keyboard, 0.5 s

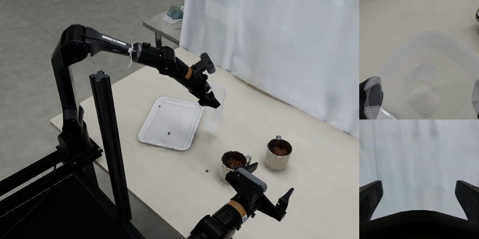R 228 737 568, 71 9 70, -70 -4 71, 100. L 105 770 936, 65 74 17, 26 0 -97, 80. Camera 967, 0 68 73, 100 0 0

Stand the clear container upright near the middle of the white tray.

L> a56 w32 q10 x41
